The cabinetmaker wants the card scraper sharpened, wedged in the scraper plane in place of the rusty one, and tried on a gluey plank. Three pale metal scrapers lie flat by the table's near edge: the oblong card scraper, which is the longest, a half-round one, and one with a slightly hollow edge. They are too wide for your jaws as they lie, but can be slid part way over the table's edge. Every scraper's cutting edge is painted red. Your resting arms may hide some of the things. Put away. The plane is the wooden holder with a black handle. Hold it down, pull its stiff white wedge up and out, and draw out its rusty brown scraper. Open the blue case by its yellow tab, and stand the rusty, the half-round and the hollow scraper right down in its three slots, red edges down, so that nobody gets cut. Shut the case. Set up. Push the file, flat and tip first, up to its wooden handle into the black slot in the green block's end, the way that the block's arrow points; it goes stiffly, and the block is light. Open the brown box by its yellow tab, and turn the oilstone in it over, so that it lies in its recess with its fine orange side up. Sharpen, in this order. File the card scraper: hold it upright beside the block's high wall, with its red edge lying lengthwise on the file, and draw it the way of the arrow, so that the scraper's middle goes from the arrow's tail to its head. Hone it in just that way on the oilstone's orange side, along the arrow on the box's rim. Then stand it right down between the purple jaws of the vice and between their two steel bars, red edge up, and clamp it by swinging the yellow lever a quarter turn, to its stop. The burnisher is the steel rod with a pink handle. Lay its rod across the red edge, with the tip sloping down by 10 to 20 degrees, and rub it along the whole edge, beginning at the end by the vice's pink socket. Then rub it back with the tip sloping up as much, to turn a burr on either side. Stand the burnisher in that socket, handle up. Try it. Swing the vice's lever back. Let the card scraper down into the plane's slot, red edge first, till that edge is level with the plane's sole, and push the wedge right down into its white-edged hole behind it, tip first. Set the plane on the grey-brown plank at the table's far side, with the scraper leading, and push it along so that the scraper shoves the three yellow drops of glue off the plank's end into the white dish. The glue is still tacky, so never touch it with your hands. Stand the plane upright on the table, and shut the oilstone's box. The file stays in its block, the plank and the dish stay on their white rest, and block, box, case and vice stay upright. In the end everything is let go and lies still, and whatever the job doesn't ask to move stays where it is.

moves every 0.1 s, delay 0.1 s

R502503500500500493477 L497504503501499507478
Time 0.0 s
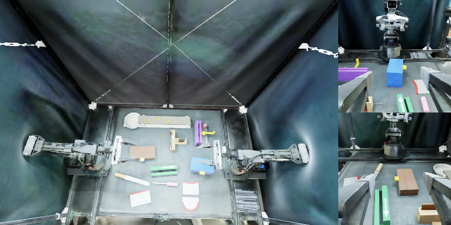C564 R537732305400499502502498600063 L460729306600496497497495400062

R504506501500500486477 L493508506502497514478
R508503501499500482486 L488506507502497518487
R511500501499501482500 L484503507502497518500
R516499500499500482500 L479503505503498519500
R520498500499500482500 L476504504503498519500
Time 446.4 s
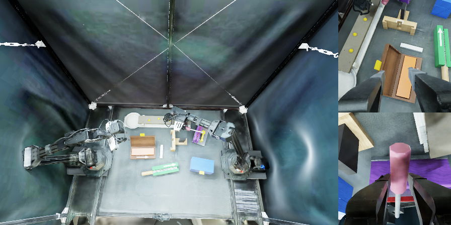C564 R531786362538591486536500593022 L444736329572565524531501405030

R496500486499499499490
R496499486
R497500488
R498499491
R499499493
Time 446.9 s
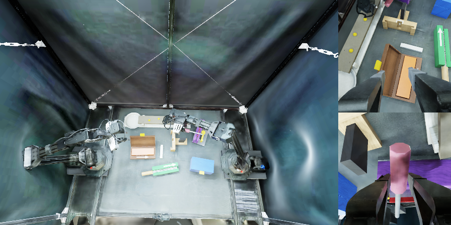C564 R530786359538591486535500594022 L444736329572565524531501405030

R499499495
R499499495
R499499495
R499499495
R499499495
R499499495
R499498496
R500499498
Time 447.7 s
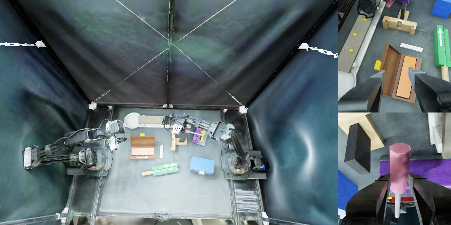C564 R529786358539591486535500594022 L444736329572565524531501405030

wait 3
R500502500
R500504499501500502490
R500505498
R499506498501500503490
R498506498501500503490
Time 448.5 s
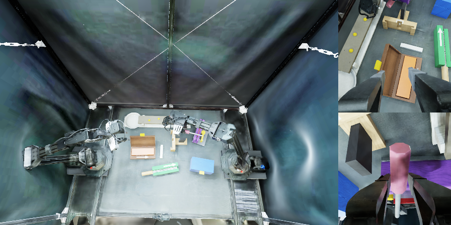C564 R530787357537592486535500594022 L444736329572565524531501405030

R498506498501500503490
R499504498
R499505498
R499505499
R499505499
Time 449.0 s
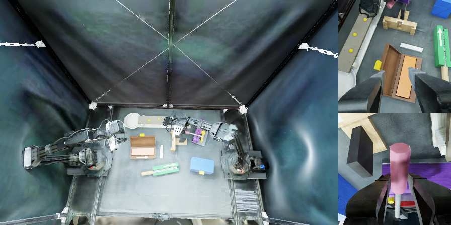C564 R530787357534593487535500594022 L444736329572565524531501405030

R499505499
R499505499
R499505498
R499505499
R499505499
R499505499
R499505499
R499505499
R499505498
R501505505500500501490
R503505512
R506505518500500502490
R508505522
R511504527501501501490
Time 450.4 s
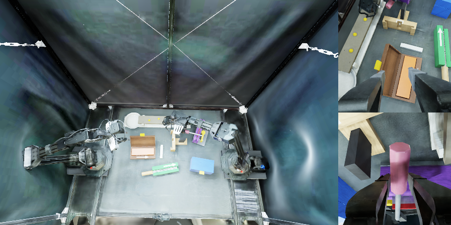C564 R530788358532594488534501594022 L444736329572565524531501405030

R512503528
R511503529501501501490
R510503529
R510502529501500502490
R510502530
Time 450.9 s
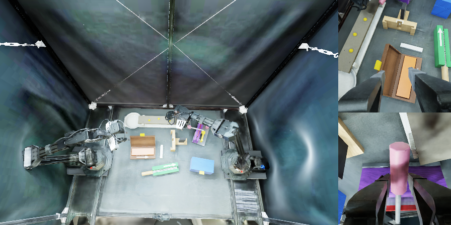C564 R534788368530595488535500594022 L444736329572565524531501405030

R510502530501500502490
R510502528
R507502521
R506502518
R505503517501500500490
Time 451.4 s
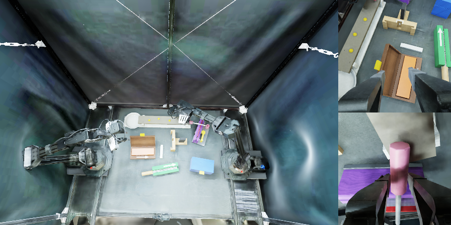C564 R537788376528595489535501594022 L444736329572565524531501405030

R505503517
R505502514
R505503513
R505503514500500501490
R505503515
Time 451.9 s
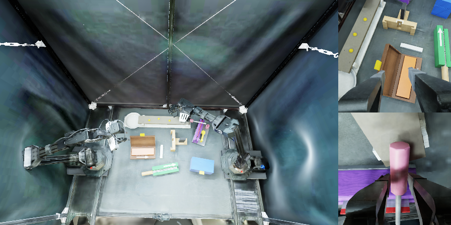C564 R538789380528596490535500594022 L444736329572565524531501405030

R505503516
R505503514
R504503511
R504503508
R503503507
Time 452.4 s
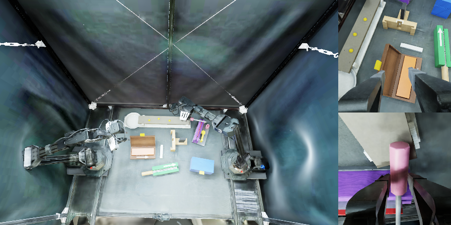C564 R539789382527596490535500594022 L444736329572565524531501405030

R503503506
R503503507
R503503506
R503503507
R503503506
R503502506
R503503506
R503503506
R503503506
R503503506
R503501505
R502501503
R501500502
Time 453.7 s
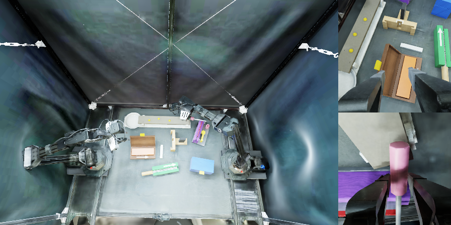C564 R539789384527596490535501594022 L444736329572565524531501405030

hold
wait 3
R500485500
R500470500
R507465495494499502490
R513465490488497506490
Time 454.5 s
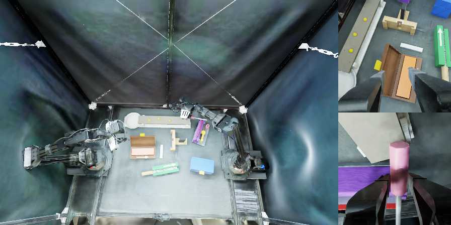C564 R541786384528595488535502594022 L444736329572565524531501405030

R517469486483496509490
R519472485482497511490
R518475482481496512490
R517476480481496513490
R515476480481495515490
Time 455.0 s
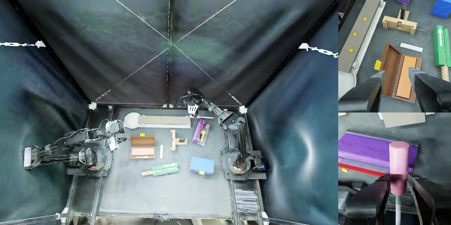C564 R549777381517592465527530592022 L444736329572565524531501405030

R514476480482496516490
R512474481485496518490
R511473482487496519490
R509473483488495521490
R508475484489495522490
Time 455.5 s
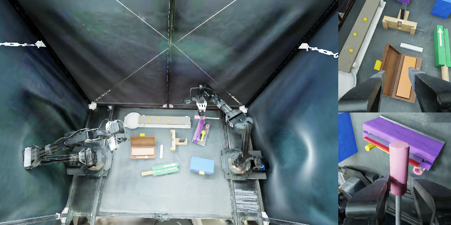C564 R555768375497583445509555583022 L444736329572565524531501405030

R508477485490496523490
R507479485491497523490
R507481486492498523490
R506482487492498523490
R505484487493498524490
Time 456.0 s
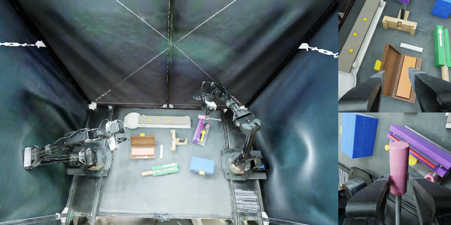C564 R560761372474571435485564575022 L444736329572565524531501405030

R505486488493498524490
R504488489494499524490
R504490489494499524490
R504491490495499524490
R504493491495500524490
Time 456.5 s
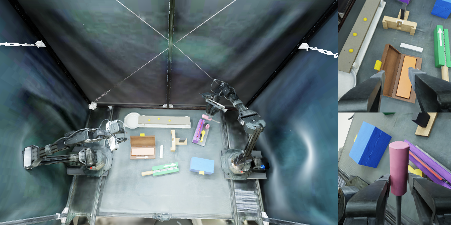C564 R563758370454553429461559571022 L444736329572565524531501405030

R504495491495501524490
R503497492495501525490
R502499494497503524490
R502500496498505523490
R502499498499508522490
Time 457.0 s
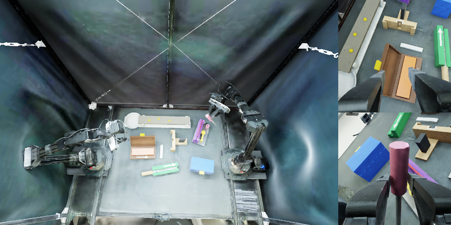C564 R566757369436533430444543571022 L444736329572565524531501405030

R502499500500509522490
R502500501502511521490
R502499501503511521490
R503499502504512520490
R504498503504513519490
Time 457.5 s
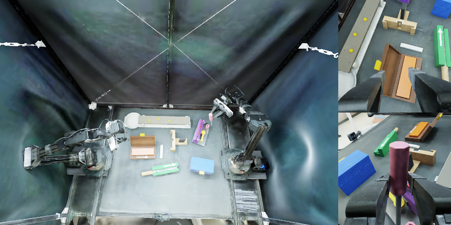C564 R568757371420515442445518581022 L444736329572565524531501405030

R504501504504514518490
R505503504504514517490
R503507501501509512490
R500509498499504506490
R498508495497501503490
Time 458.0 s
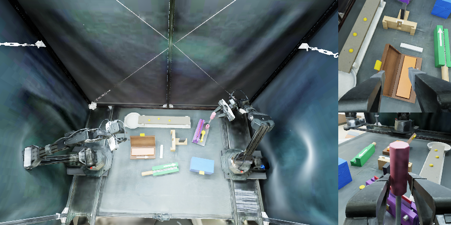C564 R572758374409501459459499591022 L444736329572565524531501405030

R497508495497500502490
R497508494497500502490
R498509495497500501490
R498506495497500501490
R497503495497500501490
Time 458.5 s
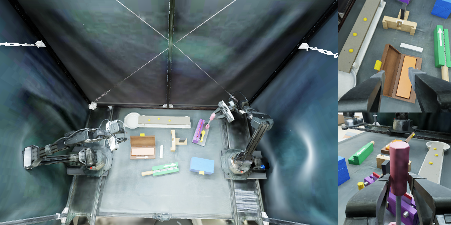C564 R572762373409500460460498591022 L444736329572565524531501405030

R497501495497500501490
R498500495497500501490
R497499495497499501490
R497499495497499502490
R497499495497499502490
R497499495497499501490
R497499495497499501490
R497499495497499501490
R497499496497500502490
R497499496497500502490
R497499496497499501490
R497499495497499501490
R497499495497499502490
R496499496497499502490
R495499497497499502490
R495499496497499502490
R496499496497499502490
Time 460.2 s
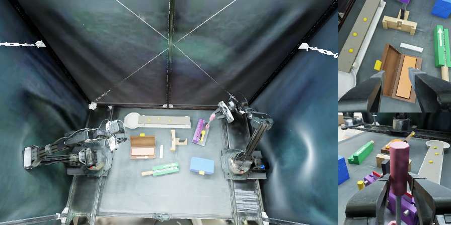C564 R572763373408500460460498592022 L444736329572565524531501405030

R496498497498499502490
R496498496498499502490
R496498496498499502490
R496498496498499502490
R496498496497499501490
R496498496497499501490
R496498496498499502490
R496498496498499502490
R496498496497499501490
R496498496497499501490
R496498496498499502490
R496498496498499502490
R496498496497499501490
R494497495497498502490
R491497494498497502490
R491497494498497502490
R492497495498497501490
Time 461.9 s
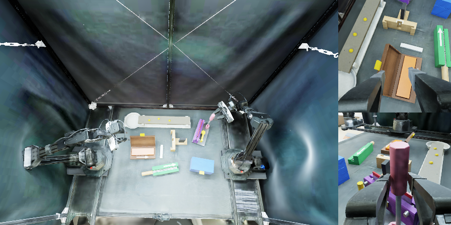C564 R571763373409499459459498591022 L444736329572565524531501405030

R495497496498498501490
R495497497498499502490
R495497496498499502490
R495498496497499501490
R496498496497498501490
R496498496498499501490
R496498496498499501490
R496498496498499501490
R496498496498499501490
R496498496498498501490
R496498496498498501490
R497499497
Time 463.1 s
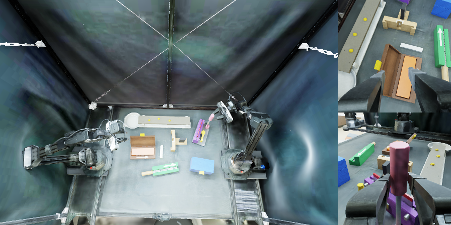C564 R570763372409498458458498591022 L444736329572565524531501405030

R498499498
R498499498
R498499498
R498499498
R498499498
R498499498
R499500498
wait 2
R500500498
R500500497498499499490
R500500497
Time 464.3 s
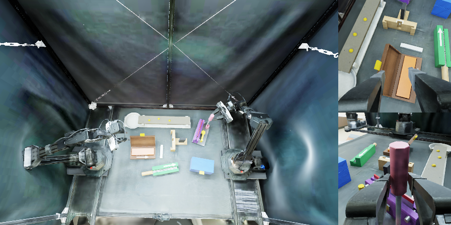C564 R570762372410498457457499590022 L444736329572565524531501405030

R500500498
hold
R500499498
R500499498
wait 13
R499500500502501499490
R499500501503501498490
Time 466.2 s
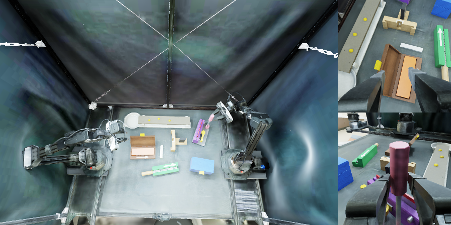C564 R570762371410498457457500590022 L444736329572565524531501405030

R500500501
hold
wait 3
R500503500
R500505501501500499490
R500508501499500499490
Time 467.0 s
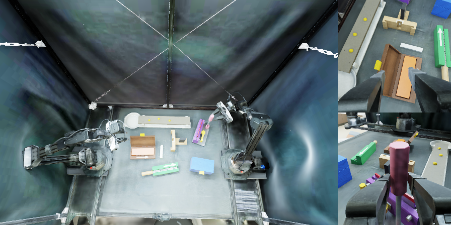C564 R570762371410501457457499590022 L444736329572565524531501405030

R500509500
R500511500496500500490
R500511500495500500490
R500512500495500501490
R500512500495500501490
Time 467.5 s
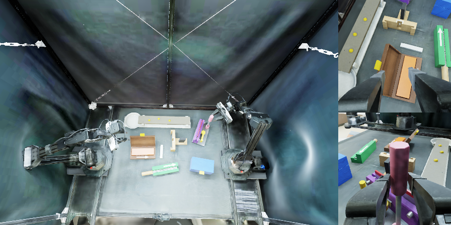C564 R570765372409500458458501591022 L444736329572565524531501405030

R499511499496499500490
R499508499497499500490
R499504500
R499504500
R499504500
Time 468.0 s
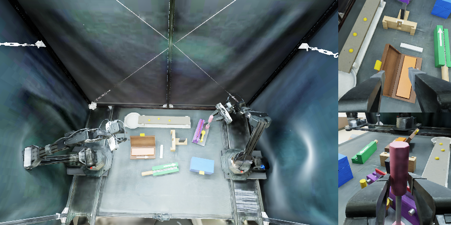C564 R570767372409499458458504590022 L444736329572565524531501405030

R499503500
R499503500
R499503499
R499503499
R499503499
R499503499
R499503500
R499502499
R499502499
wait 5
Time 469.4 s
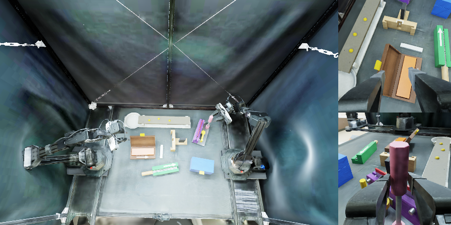C564 R570768372409498458458504591022 L444736329572565524531501405030

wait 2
R501505499500500501490
R502509499501501502490
R502511499501501503490
R502507500
R503506501
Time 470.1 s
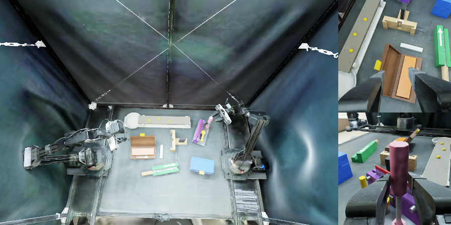C564 R570770371410497457457503590022 L444736329572565524531501405030

R503506501501502502490
R504508501501502503490
R504509501501503503490
R504507502501503502490
R504504502
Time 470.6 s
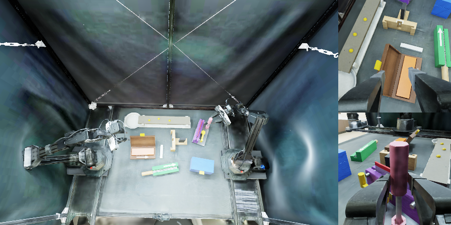C564 R570774371410494457457501590022 L444736329572565524531501405030

R504502502
R503501502
R503501502
R503500501
R503501501
R503501502
R504501502
R504501502
R503501502
R503501502
R503500502
R503501502
R503501502500502500529
R503501502500502500529
R503500502501502500524
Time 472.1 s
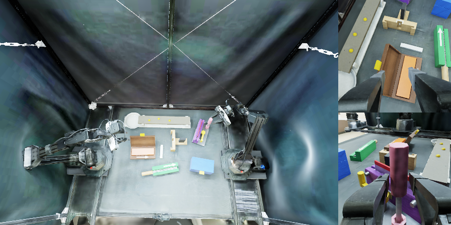C564 R570774371410494458458500591034 L444736329572565524531501405030

R503500502501502500506
R503500502
R504500502
R504500502
R503500502
R503500502
R512489506
R520478510500501500500
R522460514
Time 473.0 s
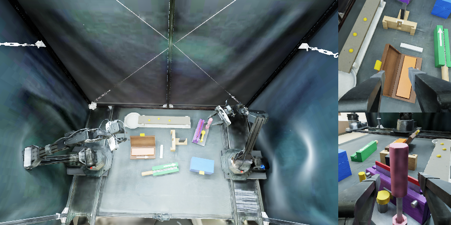C564 R571773371410493457457502590049 L444736329572565524531501405030

R520447517503502500500
R513437511504502499500
R507432505503501499500
R499446495501498493500
R493463488498494487500
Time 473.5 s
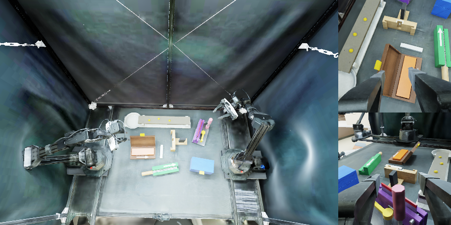C564 R575751373411494455455505589049 L444736329572565524531501405030

R488481484497491484500
R485492482496490483500
R487499483497491482500
R489502485498492481500
R491504485499493480500
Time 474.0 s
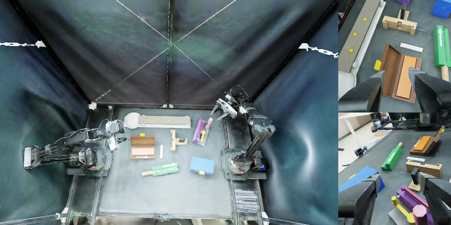C564 R569747365419510442446527579049 L444736329572565524531501405030

R492504485499494479500
R493504486500494479500
R493504487501495479500
R494504487502496480500
R495503488503496480500
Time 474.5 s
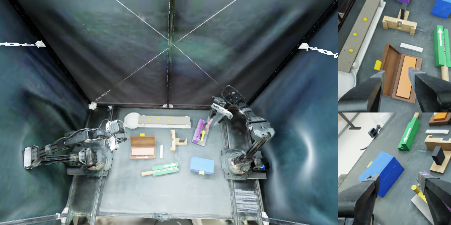C564 R564750356434530431449550570049 L444736329572565524531501405030

R496503489505497479500
R497503490506497479500
R497502491507498479500
R498502492508499480500
R498501493509500480500
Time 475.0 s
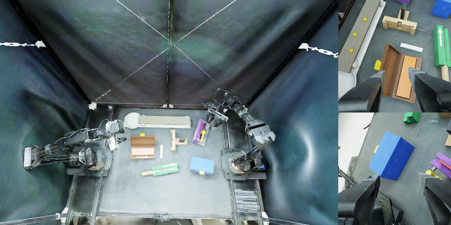C564 R562753348454551428465564568049 L444736329572565524531501405030

R499501494510501480500
R499500496511501481500
R499499497513502482500
R499498498514503483500
R499497500515504483500
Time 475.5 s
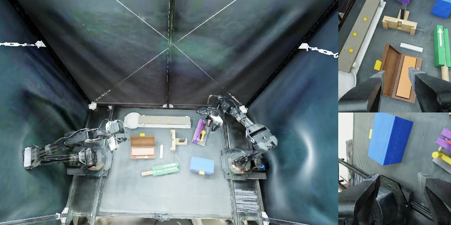C564 R562755343475571434487565575049 L444736329572565524531501405030

R498495502516505485500
R497494503518505486500
R497492504519507488500
R497491505520507489500
R496488506521508491500
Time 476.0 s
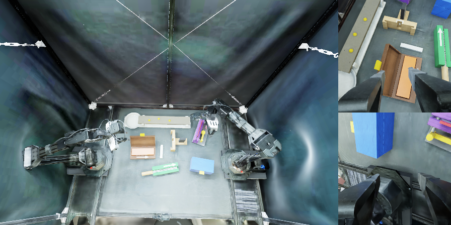C564 R562755341492588453508548587049 L444736329572565524531501405030

R495486507521509492500
R492485509522510496500
R491484509523510499500
R489489510523510501500
R487495510523511501500
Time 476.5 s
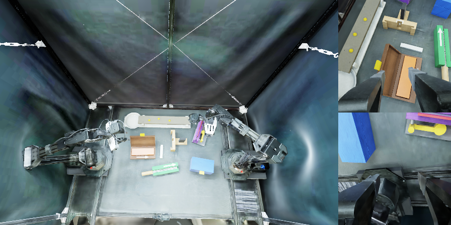C564 R560751341500598481526519595049 L444736329572565524531501405030

R489513511516508501500
R491528509510504501500
R494538510506503501500
R496527509504502501500
R498528507
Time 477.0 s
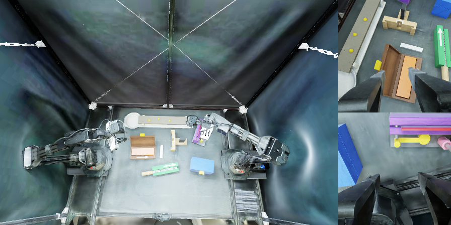C564 R556759343499600499533501594049 L444736329572565524531501405030

R499534505
R500539506
R500530505
R502525504
R503523503
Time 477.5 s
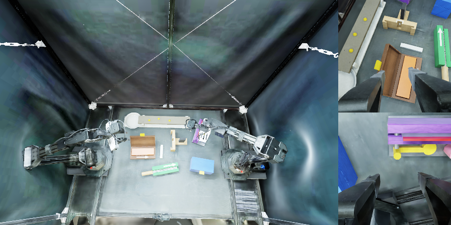C564 R556772343499600500533500594049 L444736329572565524531501405030

R503521503
R502518503
R501514504
R501512504
R501511504
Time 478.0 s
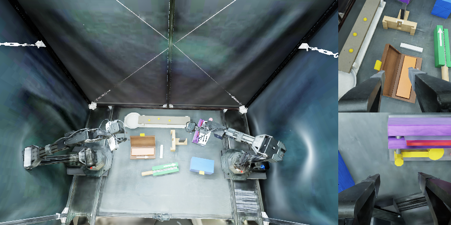C564 R557780342499600500533500594049 L444736329572565524531501405030

R501510504
R501510504
R501509504
R501507504
R500504504
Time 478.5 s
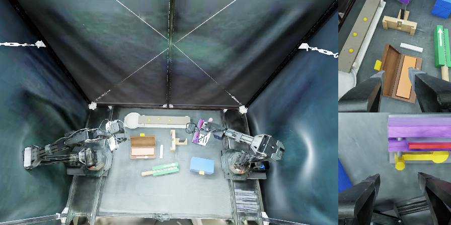C564 R558784342499600500533500594049 L444736329572565524531501405030

R500502505
R500502505
R500501505
R499501505
R500501505
R500501505
R500500505
R499501505
R499501505
R500501505
R500501505
R500501505
R500500505
R500507505500501501485
R500512505500501500485
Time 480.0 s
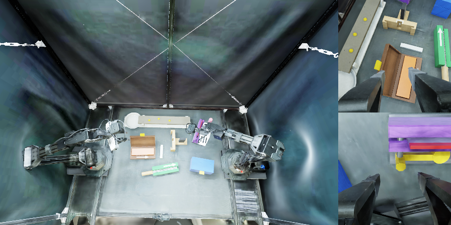C564 R558784341499600500533500594046 L444736329572565524531501405030

R500514505500501501490
R500510505
R501509505
R501509506
R501509505
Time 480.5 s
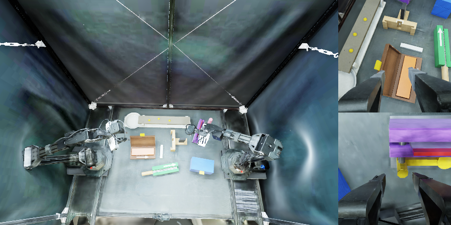C564 R558789341499600499533501594034 L444736329572565524531501405030

R501509505
R501509505
R500508506
R501505505
R501502505
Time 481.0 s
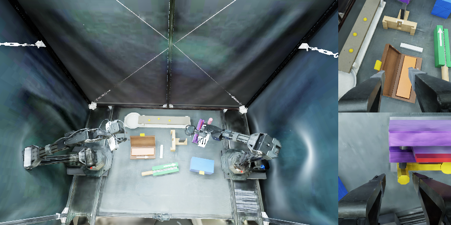C564 R558792341499600499533501594034 L444736329572565524531501405030

R501501505
R500501506
R500501506
R500501506
R500501506
R501501506
R500501506
R500501506
R500501506
R500500506
R500500505
R500500505
R500500505
R500500505
R500500505
R500500505
R500500504
R500500504
R500500503
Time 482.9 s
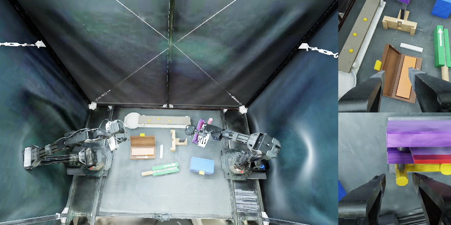C564 R558792342499600500533501594034 L444736329572565524531501405030

R500500503
R500500503
R500500503
R500500502
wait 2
R500500500500500499466
R500500500500500499466
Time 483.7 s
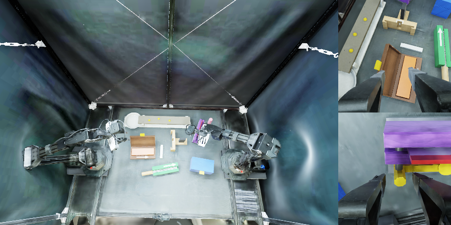C564 R558793342499600500534501594027 L444736329572565524531501405030

R500499501500500500480
R499499500500500500487
R499499500500500500487
R499499501500500500487
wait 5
R504499499500492500490
R509499497500483500490
R512499497501478501490
